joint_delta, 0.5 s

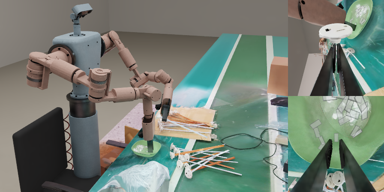R joints -15 81 6 -58 73 82 -143, 507 -198 21, 7 1 -100, -21 98 0, 14. L joints -124 -91 137 -78 -68 44 128, 541 -66 143, 18 -92 -35, -22 31 -93, 2. Camera 978 -1621 863, -32 88 -34, 94 34 0

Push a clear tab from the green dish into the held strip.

R493505497509495491498499 L500500500500500500500498
